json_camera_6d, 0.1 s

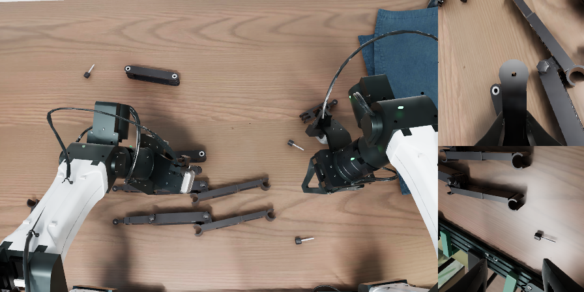R 175 72 761, -43 45 78, 86 -5 50, 39. L -81 39 846, 63 7 77, -25 96 11, 13. Camera 907, -2 -34 -94
{"right": {"position": [0.175, 0.072, 0.761], "rotation": [-0.261, -0.894, 0.365, 0.864, -0.048, 0.501], "gripper": 0.039}, "left": {"position": [-0.081, 0.039, 0.846], "rotation": [0.734, 0.263, -0.626, -0.248, 0.962, 0.114], "gripper": 0.013}}

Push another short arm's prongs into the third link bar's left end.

{"right": {"position": [0.175, 0.072, 0.761], "rotation": [-0.261, -0.894, 0.364, 0.864, -0.048, 0.501], "gripper": 0.039}, "left": {"position": [-0.118, 0.023, 0.853], "rotation": [0.803, 0.186, -0.566, -0.192, 0.980, 0.050], "gripper": 0.000}}
